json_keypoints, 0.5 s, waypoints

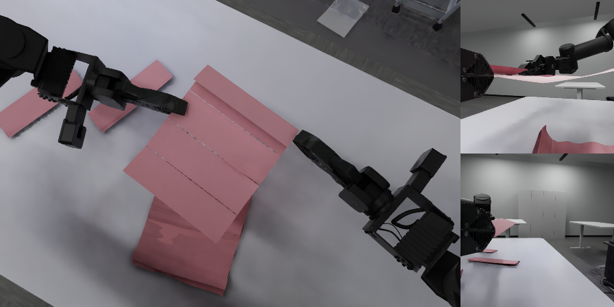R 442 -110 178, 28 95 -15, -3 -15 -99, 0. L 394 117 169, 21 -98 -1, 0 1 -100, 1. Camera 270 -54 748, 15 8 -98, 47 -88 0
{"right": {"points": [408.1, -223.6, 195.8, 442.2, -108.4, 187.8, 441.7, -111.4, 168.0]}, "left": {"points": [368.8, 234.4, 169.6, 394.2, 117.1, 158.3, 394.2, 117.0, 179.7]}}

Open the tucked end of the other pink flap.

{"right": {"points": [388.1, -230.9, 207.2, 422.0, -114.3, 212.0, 421.4, -118.8, 174.3]}, "left": {"points": [368.0, 233.2, 169.7, 393.2, 115.9, 159.2, 393.3, 115.8, 179.2]}}
